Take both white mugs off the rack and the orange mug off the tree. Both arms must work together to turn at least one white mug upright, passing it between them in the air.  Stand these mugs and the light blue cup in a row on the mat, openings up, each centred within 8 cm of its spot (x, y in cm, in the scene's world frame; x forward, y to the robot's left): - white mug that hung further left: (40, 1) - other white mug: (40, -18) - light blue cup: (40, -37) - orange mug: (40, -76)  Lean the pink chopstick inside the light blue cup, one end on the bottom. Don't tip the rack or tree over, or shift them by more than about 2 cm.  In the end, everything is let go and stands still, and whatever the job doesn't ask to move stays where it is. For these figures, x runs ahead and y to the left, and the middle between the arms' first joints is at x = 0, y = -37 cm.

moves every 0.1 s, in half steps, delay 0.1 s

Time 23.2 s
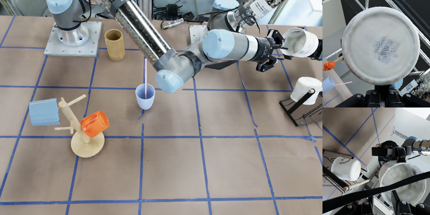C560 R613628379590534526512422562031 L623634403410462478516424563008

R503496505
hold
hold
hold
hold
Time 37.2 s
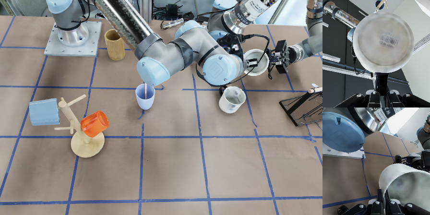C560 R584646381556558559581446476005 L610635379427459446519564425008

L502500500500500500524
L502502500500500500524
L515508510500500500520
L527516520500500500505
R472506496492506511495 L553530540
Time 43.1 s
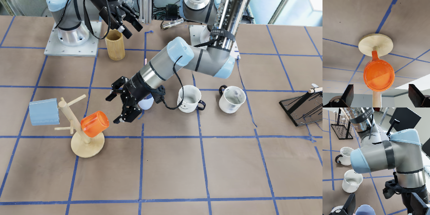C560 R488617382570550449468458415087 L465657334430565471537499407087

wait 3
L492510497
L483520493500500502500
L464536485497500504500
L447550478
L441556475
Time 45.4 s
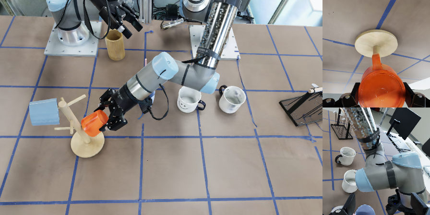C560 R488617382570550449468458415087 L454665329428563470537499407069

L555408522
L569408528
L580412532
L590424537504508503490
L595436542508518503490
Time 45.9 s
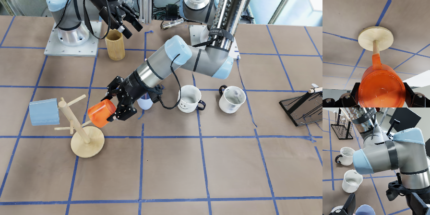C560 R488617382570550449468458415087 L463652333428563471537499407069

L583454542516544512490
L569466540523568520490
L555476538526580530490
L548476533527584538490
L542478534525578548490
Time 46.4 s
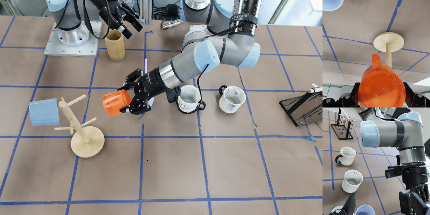C560 R488617382570550449468458415087 L474647339422562491517507402069

L542482534526574554490
L541482538525568562490
L541480540524562570490
R487512480511508494500 L542476544524556582490
R474524458522516489500 L544472547525552593490
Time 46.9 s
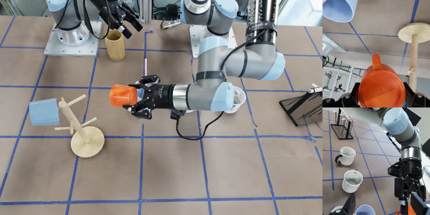C560 R488617382570550449468458415087 L479646344414542530476519405069

R452552414544528476500 L543466549527544605490
R437576380564540465500 L545460549529538617490
R438582372568540463500 L542456544533530624490
R443580375566536463500 L543452541536524630490
R461558409548526473500 L534452529532514612490
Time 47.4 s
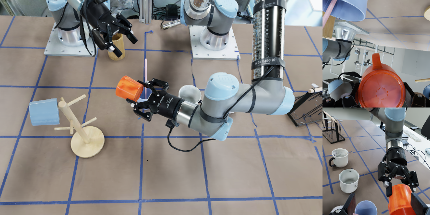C560 R482626369570553451452483414087 L483646351414511551451516414069

R474538440531516482500 L528452514529508595490
R484520467518508490500 L522456503524500574490
R492510483509504495500 L515464494517496553490
R495504491 L510476489512496532490
R499500496 L505488493506496517490
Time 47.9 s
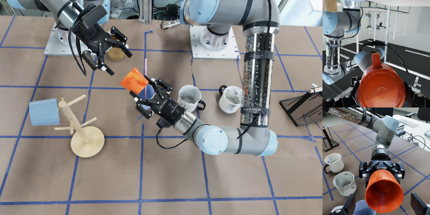C560 R478632360570554454444502417087 L487641354421471554442504418069

L503494496503498508490
hold
hold
hold
hold
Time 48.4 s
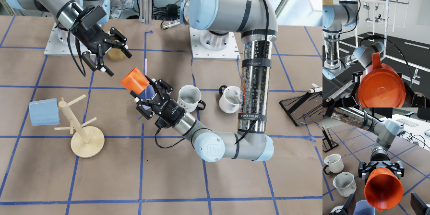C560 R478632360570554454443504418087 L487640353422466553443503418069

hold
R512514490496500497500
R521528479497498493500
R537540469497498493500
R548548462499498494500
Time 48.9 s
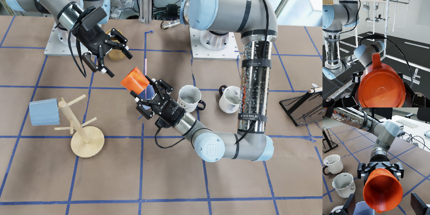C560 R479632359571553453444503417087 L487640353422466553443503418069

R547542468
R540534473
R525520483500500500460
R511512492500500500460
R505506497500500500460
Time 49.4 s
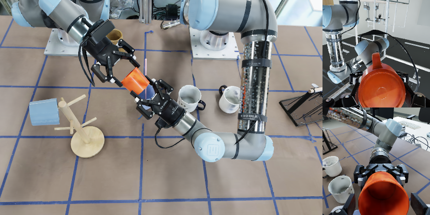C560 R484638355572551454444504417087 L487640353422466553443503418069

hold
R500502500500500500460
R500502500500500500460
R500502500500500500460 L500498500500500500519
L500498500500500500519
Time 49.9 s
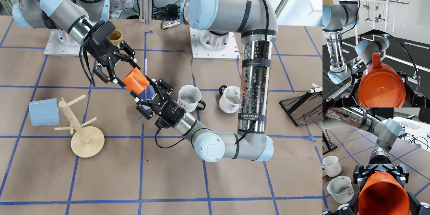C560 R485638354572551454444504417076 L487640353422466553443503418069

L500500498500500500519
L502500498500500500519
L511504492500500500519
L522510485500500500506
R477520507503498510490 L547520468
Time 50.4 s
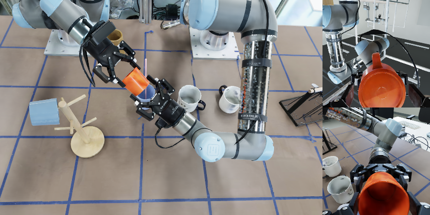C560 R485638354572551454444504417076 L487640353422466553443503418087

R454536513503496521490 L569530453
R409568525506492539490 L592542438
R371592538508488554490 L605548428
R342608546513482565490 L587540442
R323618553516478571490 L563530459
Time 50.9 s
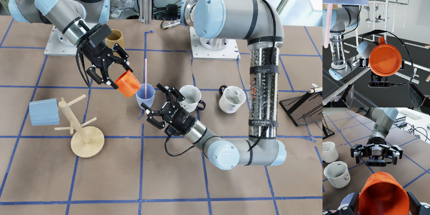C560 R476645356566562457446498416076 L497644346422466553443503418087

R308616553518474573490 L538518475
R300612554520470574490 L520512487
R291600547522464572490 L511508494
R286590540524462570490 L505504497
R279578531527458567490
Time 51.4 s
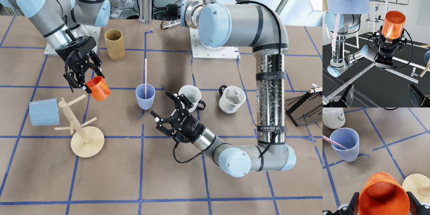C560 R447663363542586470461487409076 L504647342422466553443503418087

R276570524527456565490
R273564518530454561490
R272560513532452559490
R300566512529458551490
R329576510526464542490
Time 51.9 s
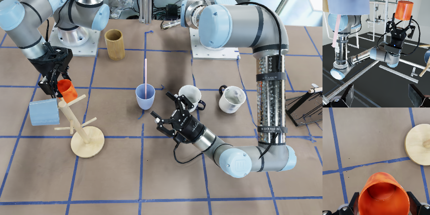C560 R414674366515598490487492401076 L504647342422466553443503418087

R382580507518474529490
R425582503512484518490
R457568502507492509490
R479554503503496505490
R490536503
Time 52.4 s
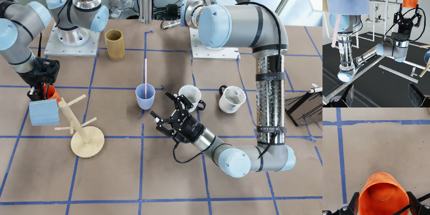C560 R397684367501600500500500400076 L504647342422466553443503418087

R496520501
R498512502
R498506502
hold
hold
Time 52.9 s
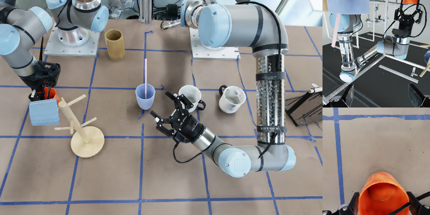C560 R396688367500600500501500400076 L504647342422466553443503418087

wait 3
R500502500
R502506500
R502508500
R502510500
R502508500500500500514
R500504498500500500512
R500478498500500500512
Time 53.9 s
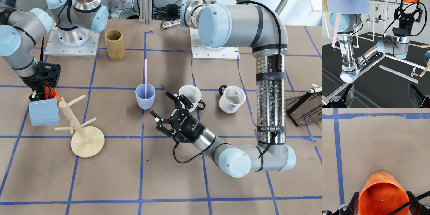C560 R395690367500600501501501400076 L504647342422466553443503418087

R500452498500500500512
R505412509498500500511
R509380520
R527402563
R542434603
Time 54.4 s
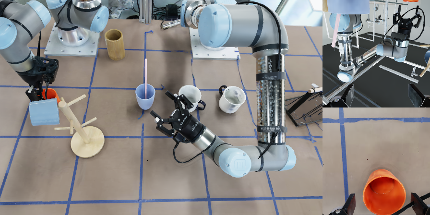C560 R396682368500600500501500400088 L504647342422466553443503418087

R537464594
R530486575
R518496545
R511498522
R505498511
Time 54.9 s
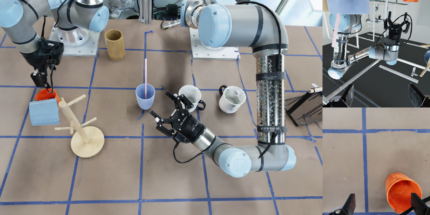C560 R400675380500600500501500400088 L504647342422466553443503418087

R503498505
hold
hold
R499500496
R499500496
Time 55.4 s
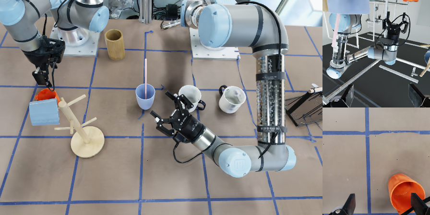C560 R401675381500600500501500400088 L504647342422466553443503418087

R499500496
R499500496
R499500496
hold
hold
hold
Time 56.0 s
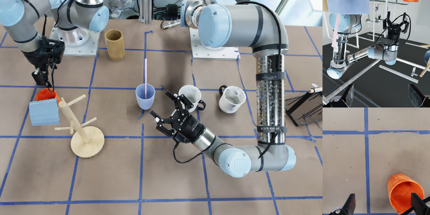C560 R401675380500600500501500400088 L504647342422466553443503418087

hold
hold
hold
hold
hold
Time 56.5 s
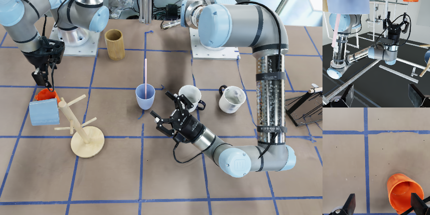C560 R401675380500600500501500400088 L504647342422466553443503418087

hold
hold
hold
hold
hold
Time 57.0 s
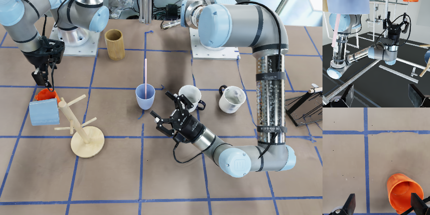C560 R401675380500600499501499400088 L504647342422466553443503418087

hold
hold
hold
hold
hold
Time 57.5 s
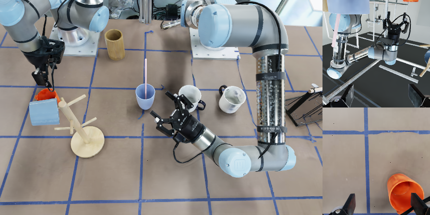C560 R401675380500600500501500400088 L504647342422466553443503418087

done
